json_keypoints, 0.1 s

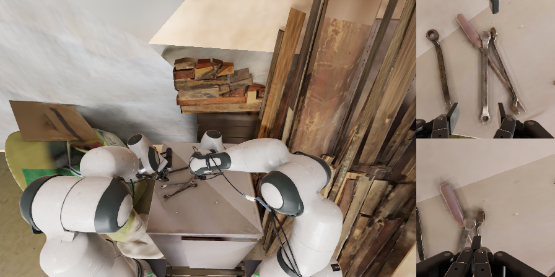R 466 52 106, -11 23 -97, -90 -44 0, 1. L 465 218 122, 4 -26 -97, -99 -14 0, 56. Camera -61 11 1107, 63 -2 -78, 1 -100 3
{"right": {"points": [479.5, 24.6, 222.3, 475.0, 56.5, 106.2, 456.4, 47.5, 106.3]}, "left": {"points": [460.1, 249.2, 238.1, 427.1, 213.3, 122.1, 502.1, 223.6, 122.2]}}

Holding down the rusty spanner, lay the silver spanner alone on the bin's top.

{"right": {"points": [476.6, 23.8, 213.0, 471.9, 55.5, 96.9, 453.8, 46.8, 97.0]}, "left": {"points": [459.3, 243.2, 227.9, 439.1, 209.2, 111.9, 488.7, 216.0, 112.0]}}
